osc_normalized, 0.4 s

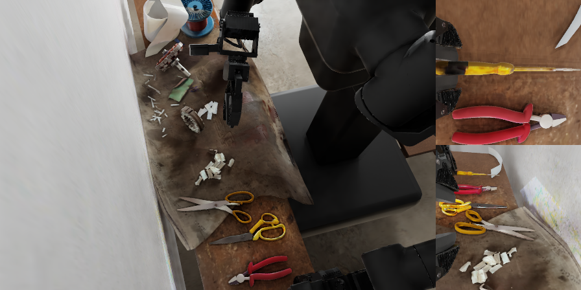R 209 9 186, 29 73 -61, 0 -64 -77, 37. L 140 472 43, 30 1 -96, 0 -100 -1, 17. Camera 357 449 1043, -10 -41 -91, -97 25 0

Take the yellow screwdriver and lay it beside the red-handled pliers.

[-0.003, 0.003, 0.002, 0.000, 0.000, 0.000, 0.07, 0.004, 0.001, -0.098, 0.001, 0.005, 0.004, 0.11]
